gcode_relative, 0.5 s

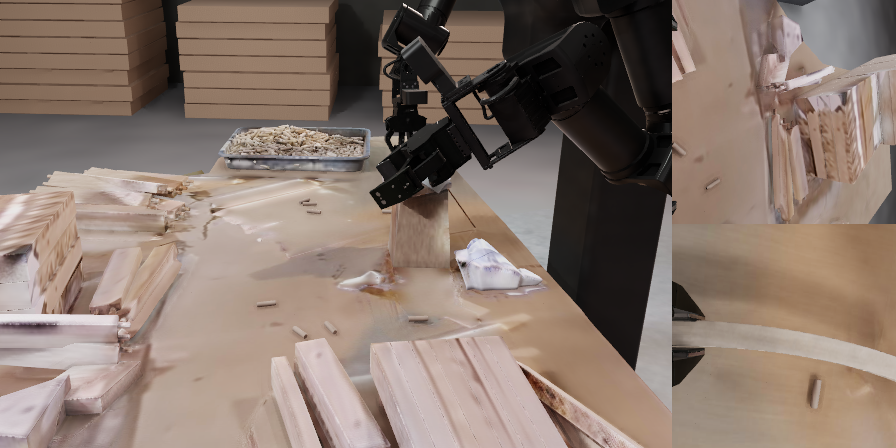R 156 -344 67, -1 26 -97, 100 -1 -1, 18. L 357 339 256, 79 -18 -58, -24 -97 -3, 107. Camera 509 1227 580, -11 -92 -38, -99 12 0

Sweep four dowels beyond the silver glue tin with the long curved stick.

T1 G91 G1 X4.2 Y17.5 Z0.7 A-0.1 B0.0 C-0.2 S0.0
